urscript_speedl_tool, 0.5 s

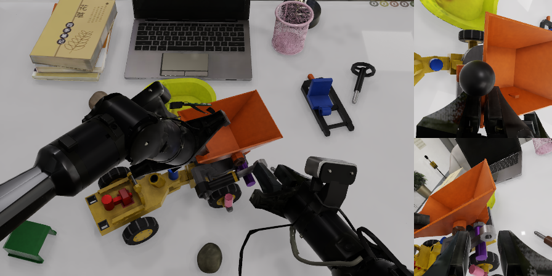R 104 586 332, -43 30 85, 82 52 23, 28. L -18 566 359, 34 85 40, 83 -47 30, 3. Camera 726, 0 83 56, 100 0 0

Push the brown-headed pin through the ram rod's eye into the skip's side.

speedl(in_tool([0.000, 0.000, -0.028, 0.00, 0.00, 0.00]), a=5) # right
rq_move(177) # right
speedl(in_tool([0.000, 0.000, 0.000, 0.00, 0.00, 0.00]), a=5) # left
rq_move(254) # left
